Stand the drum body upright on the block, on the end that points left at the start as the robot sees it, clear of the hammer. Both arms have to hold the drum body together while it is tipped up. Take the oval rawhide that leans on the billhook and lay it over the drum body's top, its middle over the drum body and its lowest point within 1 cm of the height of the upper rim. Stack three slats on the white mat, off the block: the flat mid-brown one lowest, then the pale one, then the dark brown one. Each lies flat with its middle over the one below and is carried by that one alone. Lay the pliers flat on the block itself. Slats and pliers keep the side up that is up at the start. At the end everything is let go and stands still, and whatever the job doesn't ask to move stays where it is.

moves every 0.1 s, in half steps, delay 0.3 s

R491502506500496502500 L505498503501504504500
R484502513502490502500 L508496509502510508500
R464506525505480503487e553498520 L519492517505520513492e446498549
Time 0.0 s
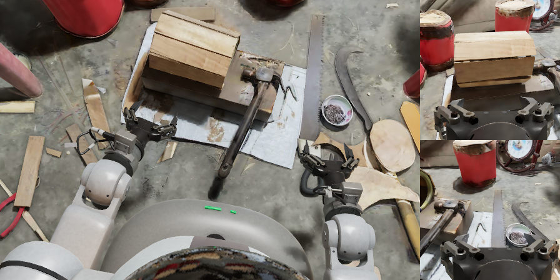C576 R575758314506557582600501493097e565704162 L466757337528558576593503463097e414703195

R450510534505470505487e567500532 L525488524506526519492e435496565
R444514537505466503480 L529490523504528522487
R446516539505468503487 L531488525504528522491
R466514523502480502492 L517494515503518514495
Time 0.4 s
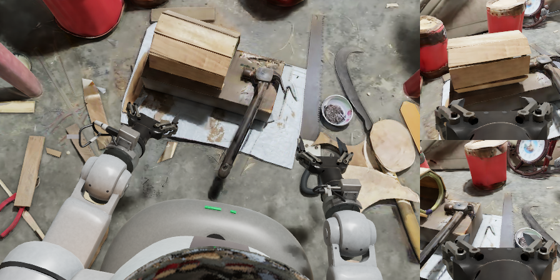C576 R569759318495555584600504503091e571704165 L468755339531559574588511454093e408703200

R468512523502478502489 L518492517505518513492
R447512533503470506490e547504554 L526494517504526520493
R470510526503480504493 L518492519505518513495
R468516523502480502491 L516494517505518513493
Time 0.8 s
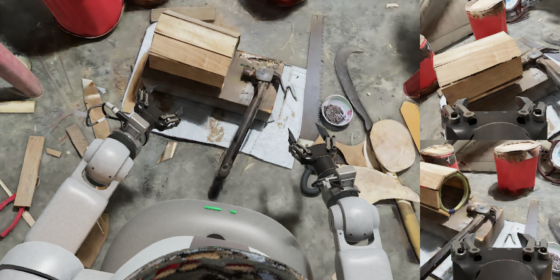C576 R559760325477551583597506523074e580705173 L473754343536562570577523441082e399703213

R449516532503472506493 L523498516504526520494
R466508527503480504495 L514490520505516513495
R470514524502480502493 L518494517503518514494
R449516532505470503494 L524498518504526520495
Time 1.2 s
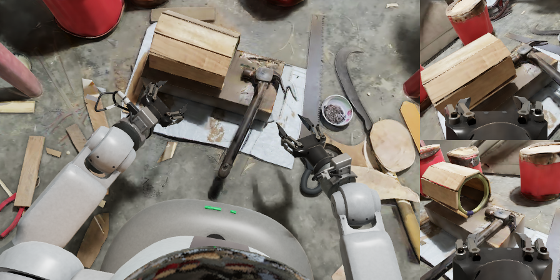C576 R549761331461548579591508541062e586706182 L478753346539564566563533430074e393701223

R468510526502480502500 L512492522505516513500
R468516524500480502500 L515498515503516514500
R447516533503470506500 L523500516504526520500
R467510531505482503500 L514492520505518513500
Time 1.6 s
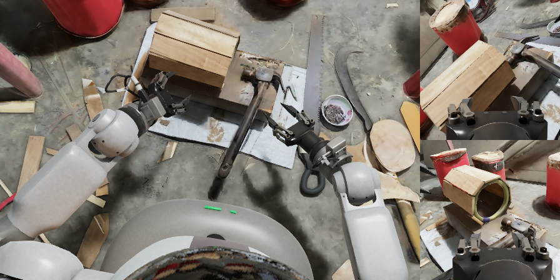C576 R541762338446544572582509556055e590708195 L482751350541566562548542423068e389698236

R466516525503482504500 L516496517503518514495
R447516531503472506500 L524500518504524520495
R465508531503480504500 L514494522505516513500
R463516528501480504500 L515498515503518514500
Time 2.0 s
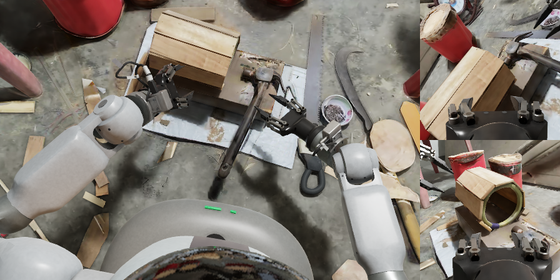C576 R533764343434540564572509569054e590709208 L485750353543570558532548418067e388695247

R453518529503474504500 L519500517504524520500e515494546
R461508532503480504500 L514494522505518513500e516502531
R468514523501484504500 L517498513502514510500
R469516518501482504495 L515502513503516514500
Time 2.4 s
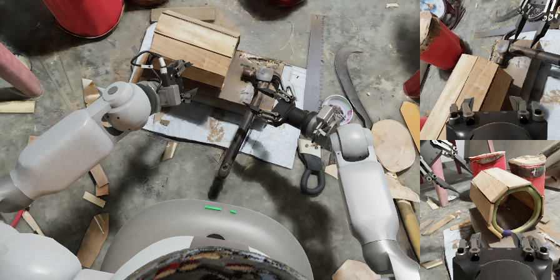C576 R524765349423536552558509581054e588709223 L489750356542574553514552416063e388692257

R468510523502484502500 L518496517504516511500
R475510519500488502500 L511498512502512510500
R480510510500490502500 L512500510502512510500e519506517
R487508507500494500500 L514498511504514509500e521510516
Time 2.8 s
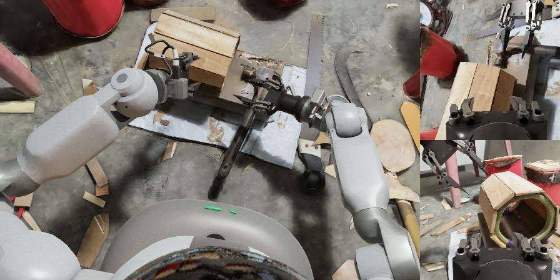C576 R518766354415533542547508588052e583707238 L493749359541576550498555417063e391692264

R489504504500496500500 L514496511502512508500
R489502506500494500500 L509494517502510510500
R491504506 L510498510503510507500
R494502503 L510500508503510506500e516506509
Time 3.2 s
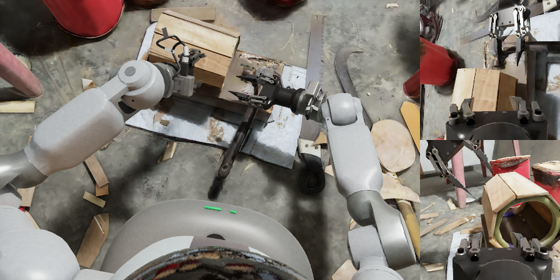C576 R514767357413532537541508591050e580705246 L495749361541578547486556418063e394692268

R497504496e509494504 L507502507502510508500e518508511
Re511494504 L505498507501504504500
R504504497 L501496506
hold
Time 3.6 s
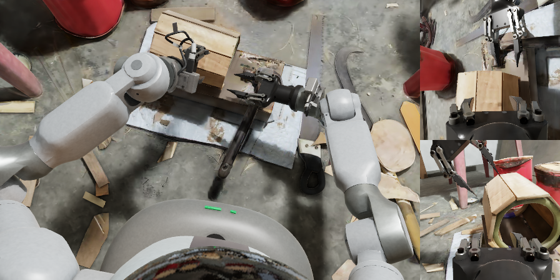C576 R513767358412531535540508591050e579704249 L497749362539580545477556421063e396692272

hold
hold
hold
hold
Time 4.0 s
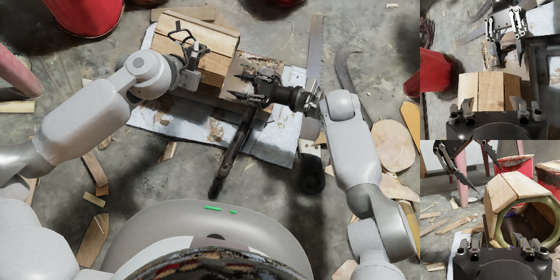C576 R513768357412532535539508592050e580703249 L497749363539580545476556421063e397692273

hold
hold
R491502504 L505506503
R481506508 L507512507
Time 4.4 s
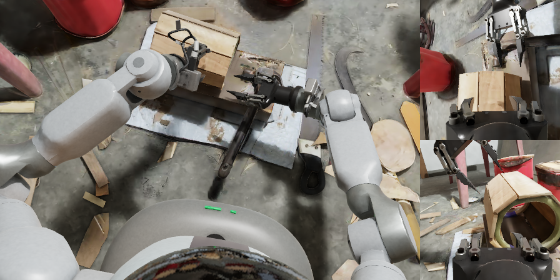C576 R513768357412532535539508592050e580703249 L497749363539580545476556421063e397692273

R469510510 L508518511
R469512508 L509520513
R473510507 L506518511
R479510506 L505514507e517516495
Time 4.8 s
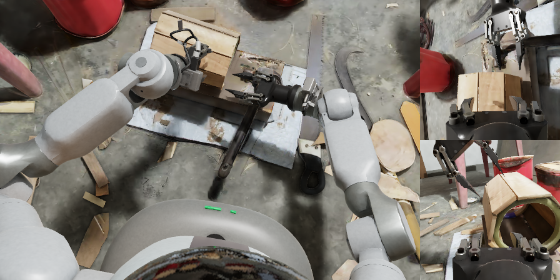C576 R511768358412532535540508592050e579703250 L498750364539580545476556421063e399693273

R480508504 L503510507e517516493
R488506500 L502508502
R490506502e502492510 L498508502
R489508504e500492512 L503508504
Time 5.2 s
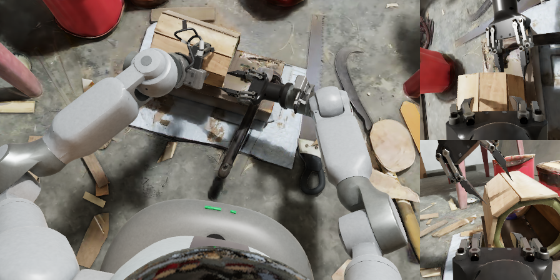C576 R507769360412532535539508592050e576702253 L500753366539580545475557421063e402695274

R488512500 L503510504
R490510500 L503508504
R490506500 L500504502
R494502499500500500460 L500502500500502500460
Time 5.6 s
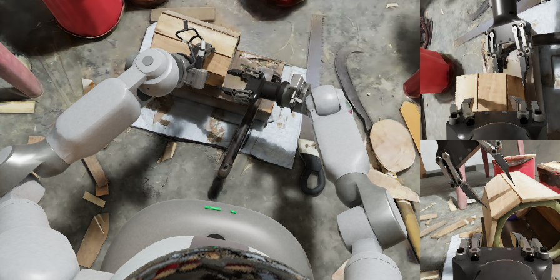C576 R505770361412532535539508592050e575701255 L501755367539580545476556421063e403696273

R496502499500500500460 L500500500500502500460e507508495
R498502498498500500461 L500500502500500500460e507508495
R500504500498502500476 L500500500500500498460
R500504500498500500476 L500500500500500498460
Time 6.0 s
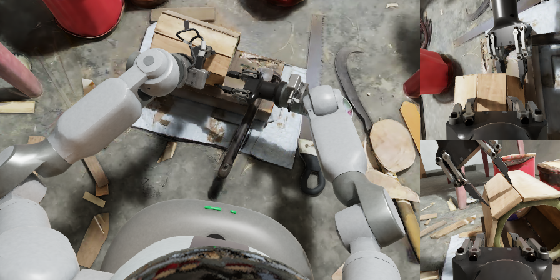C576 R503770361412532535539508592032e574701256 L501756367539580545475556421052e404696273

R500504500500500500476 L500500500500500500460
R500504498
hold
hold
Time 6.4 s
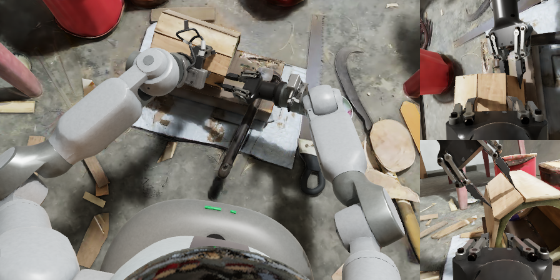C576 R503770361412531535539508592025e574701256 L501756367539580545475556421051e404697273

hold
R502496500499500496490 L500494500497498496490
R504492501497498494490 L500490502497496494490
R509478502498494488490 L499478504495494487490
R513468504496490480490 L501468506494492481490
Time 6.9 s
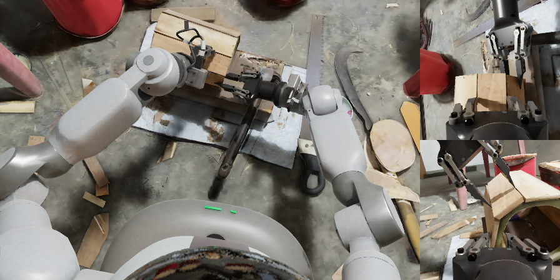C576 R503770361412532535539508592025e574701256 L501756367539580545475556421051e404697272

R515452505495486473490 L498456509495490474490
R518442507494484469490 L498448511494486469490
R516438509496482466490 L494446511496486466490
R514440511497482466490e533442547 L492450512496486466490
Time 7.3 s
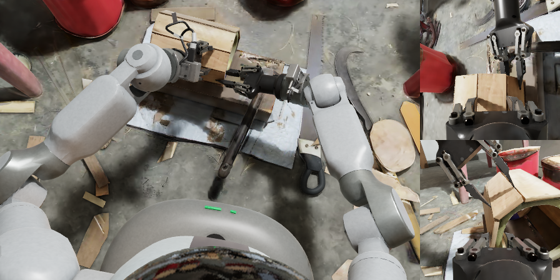C576 R504766362414542530536508593025e579699256 L500751368545578544486555418052e403698270

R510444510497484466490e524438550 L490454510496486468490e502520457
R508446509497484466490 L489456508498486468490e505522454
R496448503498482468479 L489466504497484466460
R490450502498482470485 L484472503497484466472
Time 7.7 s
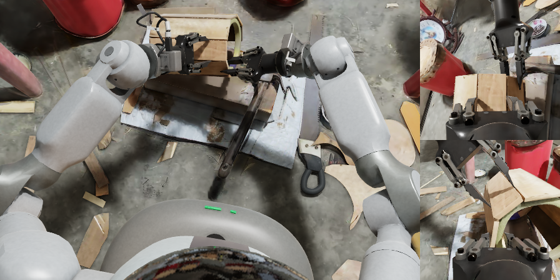C576 R508755364425563519528505596023e585689264 L499742370558567546508552415050e402700263

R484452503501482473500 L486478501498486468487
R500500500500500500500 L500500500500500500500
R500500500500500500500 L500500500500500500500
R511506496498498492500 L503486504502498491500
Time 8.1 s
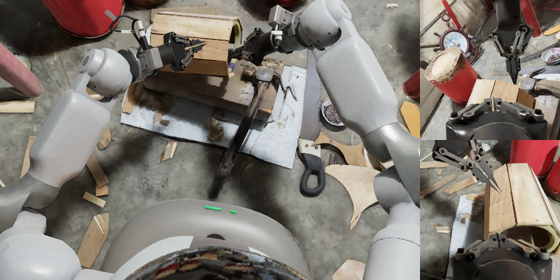C576 R510745366441580511519501598000e586679273 L496734371568552552530545416001e403704254

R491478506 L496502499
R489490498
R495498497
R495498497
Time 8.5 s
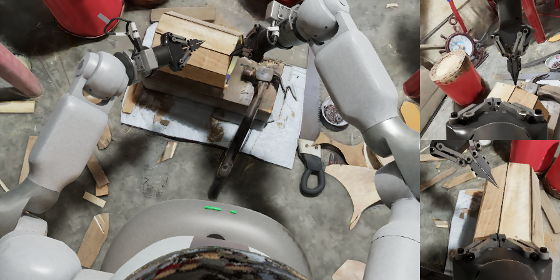C576 R511745367443582511519500598000e586676274 L496733371569550553532544416000e403705251

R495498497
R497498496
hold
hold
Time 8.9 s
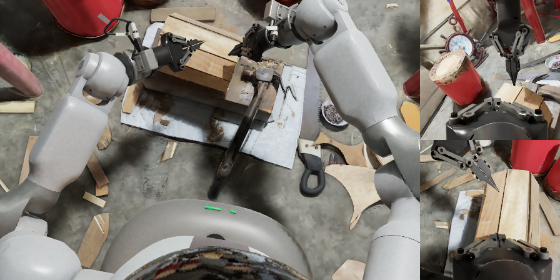C576 R510744367443582511518500598000e586676274 L496733371569550553532544416000e403705251

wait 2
R505504495499502506514 L502504498499502506514
R510508490500504512509 L503506493500502510508
R529518480502510522526 L506506491503506518522
R539520472506512531520 L510510486505508526516
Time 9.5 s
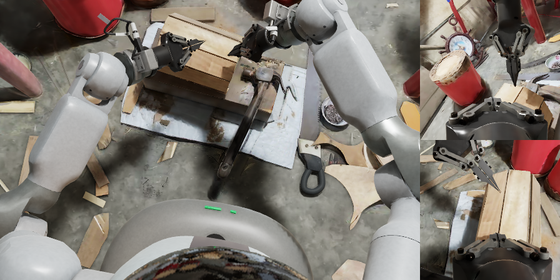C576 R509744366442581510518500598001e587677273 L496734371569550553532544416001e403705252

R543532469504514534530 L511510484504510530530
R540536474504516534520 L514512479504512532521
R523544479505514536518 L513514481506510531526
R517554481505514536509 L515516481504510532516
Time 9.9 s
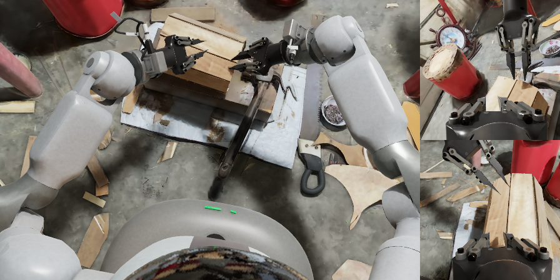C576 R513748361429569515522502597028e592685264 L497736369562559551521550416024e401703255

R507560484502514532505 L515516481504510530516
R500556488501512526500 L512512488505508526509
R495544495500510520500 L508514486502506520506e517504515
R497532496501508514500 L508516486502508522500e523508514
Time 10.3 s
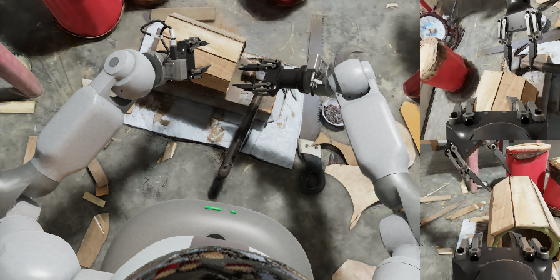C576 R516757356415547524529504595048e592694252 L499740365550571549503555417053e401700262

R498524498500506512500 L511516486504508522500
R500518500500504508500 L512512489503506518500
R502510500 L508510490501504516500
L507510493501504514500e529514503
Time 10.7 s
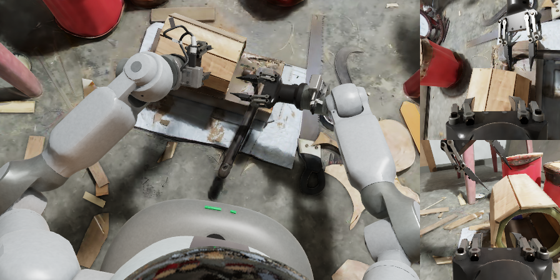C576 R515764354411535529534507594049e587699249 L500744363540578548489557418060e404700267

L507512493503504514500e533522494
L506514491500504512500
L503510493500502508500
L504504497502502508500e521514494
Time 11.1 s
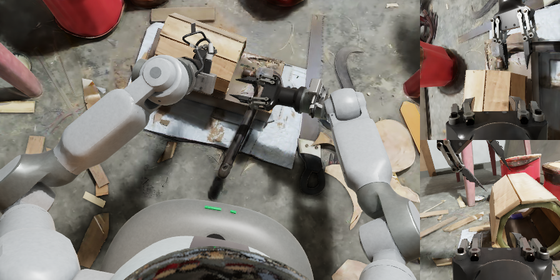C576 R514766353410533530535509593049e585700249 L502746361532581549479556420060e407700270

L503508495502502510500e527518491
L505508493
L499504496
L497504496
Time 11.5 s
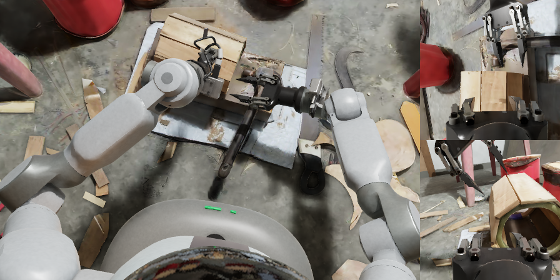C576 R515766354410532530535509593049e585700249 L502748360527583549473556421060e411702269

L498502498
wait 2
R493508505 L500508502
R488514511500502500500 L501516506
R478516510 L504522509
R473514509 L504524509e525518483
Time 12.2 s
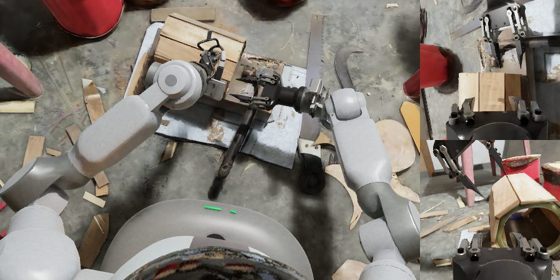C576 R515766354410532531535509593049e585700250 L503748360526583549472555421060e413704269

R475512509 L505520507e528522478
R479512508 L503518506
R485512505498500498500 L502512508498500498500
R484510503 L502512508
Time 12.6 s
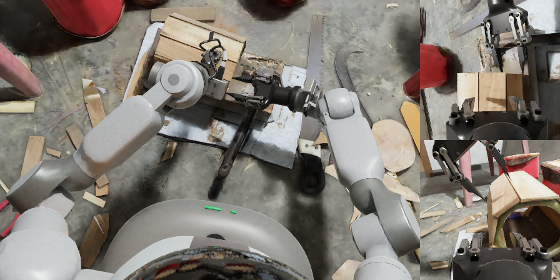C576 R511768356411532532536509593049e582700252 L504752362526583549472555422060e416705267

R484508503 L502510508e516512489
R484506503 L503508507e520512486
R488506502 L500508502
R492504502 L498504502
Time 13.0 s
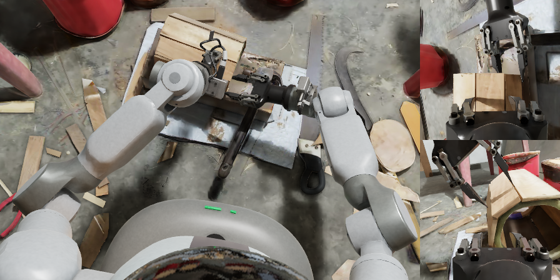C576 R508770357411533532536510593049e579700254 L504755363526583549472555421060e418707266

R496504501502500500460e507494505 L500502502500498500460
R498502500502500500460e507494505 L500500502500498500460
R503508495499498496462 L500500500500500500460
R504506497500500498476 L500500500500500500460
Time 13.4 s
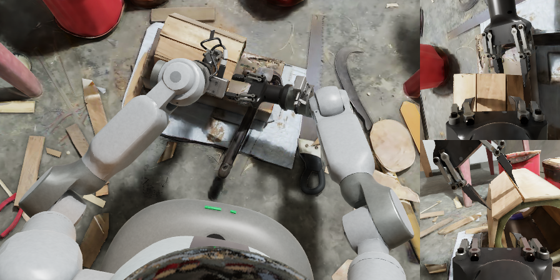C576 R506770358411532532536510593044e578700255 L504756363527583548472555421056e421708265

R504506497500500498476 L500500500500500500460
R504506499500500498476
R504506499
R504506499
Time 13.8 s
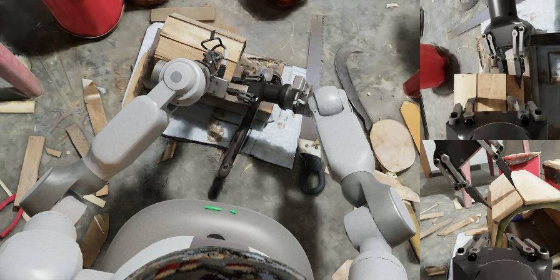C576 R505770358411532532536509593025e578700255 L504756364526583549472555421051e421708265

R504506497
R504504499
R504504499
R504504499
R502504500
R502504500
R502502500
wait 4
R502500500 L498498500500498498490
R502498500499498496490 L498496502
R500490502497496494490 L494490503499496494490
R501484504497494493490 L491484506498494490490
R499474506498492488490 L487476509495490487490e505508485
R498468509497490486490 L484472511495488485490e509510484
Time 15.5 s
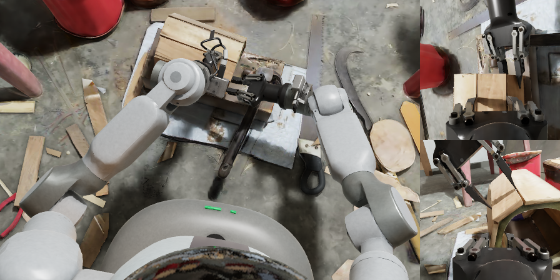C576 R506770358411534531536509593025e579699256 L504756364527583548473555421051e421708264

R498462511497488482490 L482468514496486480490
R496458511494486481490 L480464514496486478490
R496456511496486480490 L479464516496484478490
R494456513496486480490 L477464517496484478490
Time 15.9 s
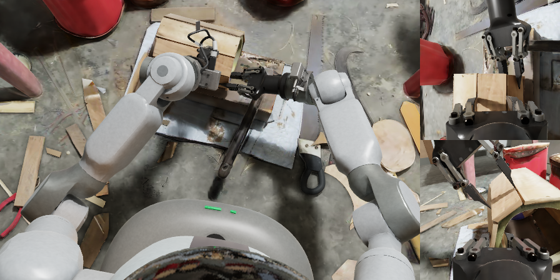C576 R506766359413543524531509595025e582696259 L503752365532582548484554418052e421710262

R494456513498486478490e508452543 L476466515496484478490
R490456514498486478490e502450544 L474466515498484478490
R492458512498486478490 L476468513500484478490
R490460512498486480490 L476470513498484478490
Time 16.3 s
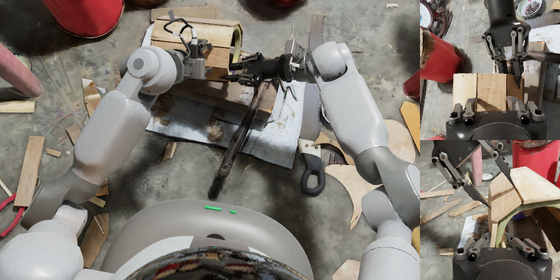C576 R506759361419557514523509597024e584688265 L500745367541578548500552415052e421711258

R488460512500486480490 L476472513498484478490
R489460514500486480490 L476472513500484478490
R488462512501488482490 L476474511502484479490
R486464513503490483490 L475476509502486479490
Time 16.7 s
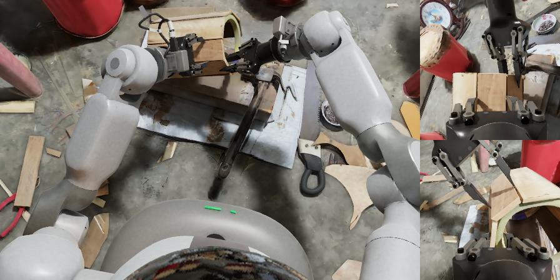C576 R506752363429570505515508599023e583679274 L497740368548572550517548414052e422713253

R486466511505490483490 L477478508502486477490
R486464511505490483490e492448530 L477478508502484477490
R488466511505490485490e490446531 L479480506502484477490
R487470509505488483490 L481482506504486477490e496502466
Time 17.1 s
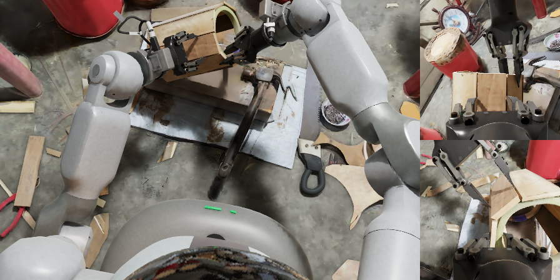C576 R505746365440580500508506600023e580671280 L493736369555564554533543416052e425715246

R487474507505488483490 L480486502504486479490e487500464
R485474507507490484490 L480488502504486479490
R487476507507490484490 L482490501504486479490
R487478507507490484490 L482492501506486477490e494500460
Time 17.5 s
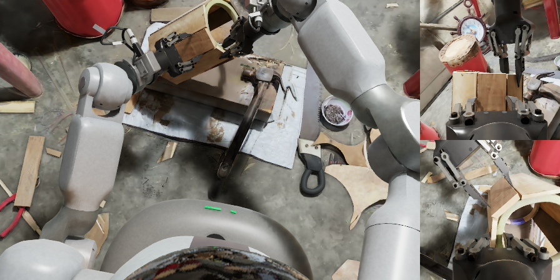C576 R505741366451587498501502600023e578662285 L491733369559554560548537420051e427716239

R487480505509490484490e485458517 L482496499506486477490e482496461
R488484502509490484490e487456517 L485500497506488478490
R492488502509488482490 L487502496506486478490
R490490502509488482490 L487504496504486477490e491494463
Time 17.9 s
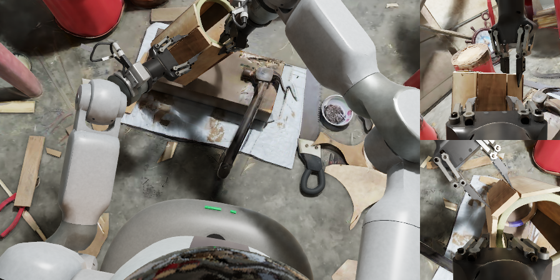C576 R504738367462592500494498600023e575656289 L489732369561542567561530426051e428716230

R490490500509488484490 L487506496506486477490e476492468
R492492500511488484490 L491508494508488480490
R493496497511490484490 L495512493508486478490
R491498498511488484490e489470508 L493514493508486476490e493494473
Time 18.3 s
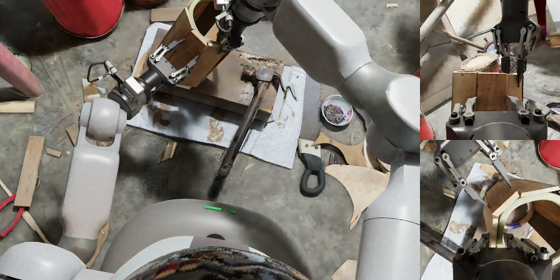C576 R503736368474596503486493599024e573650291 L487733368561529574571521433052e428716222

R491498496511488484490e491468508 L493516493508486476490e478492482
R495502493511488484490 L496518491508488480490
R497506493511488484490 L500522490508488478490
R497506493511488486490 L498522490508488478490e493498495
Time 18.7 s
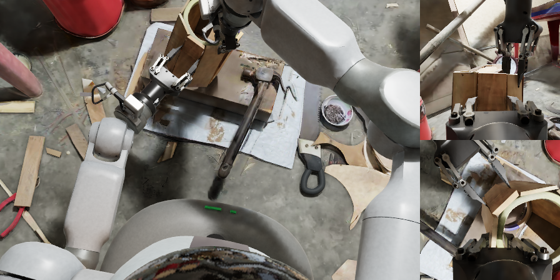C576 R503736367485599509478488597025e572646292 L487736366558515580579512440052e428715216

R493500495509492492490 L495512495505492485490e467494506
R495500495505494495490 L497510496504494491490
R498498498505494495490 L500508498504494491490
R497500496507494495490 L500510498504494489490e480498512
